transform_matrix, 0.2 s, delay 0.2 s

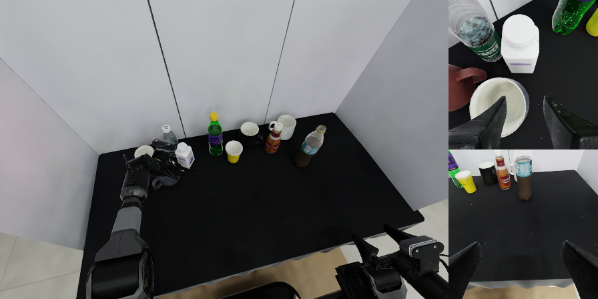R 99 -300 184, 87 1 -50, -2 -100 -5, 100. L 480 234 113, 43 -26 -86, -53 -85 -1, 45. Camera 85 127 758, 55 -13 -82, -23 -97 0
right matrix: 0.499 -0.016 0.866 0.099 -0.051 -0.999 0.010 -0.300 0.865 -0.049 -0.499 0.184; gripper: 0.100
left matrix: 0.729 -0.532 0.430 0.480 -0.465 -0.847 -0.260 0.234 0.502 -0.011 -0.865 0.113; gripper: 0.045

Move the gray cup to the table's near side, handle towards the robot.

left matrix: 0.737 -0.525 0.426 0.486 -0.460 -0.851 -0.254 0.232 0.496 -0.009 -0.869 0.076; gripper: 0.000
